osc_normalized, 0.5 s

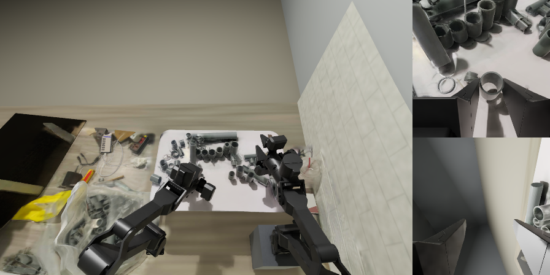R 327 -165 196, 94 30 -17, -22 15 -96, 54. L 250 67 50, 61 -40 -68, -53 -85 2, 23. Camera -114 30 914, 54 1 -84, 0 -100 -2

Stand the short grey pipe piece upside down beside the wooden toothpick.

[0.000, 0.000, 0.000, 0.000, 0.000, 0.000, -0.25, 0.001, 0.009, -0.037, 0.004, -0.003, -0.016, 0.57]
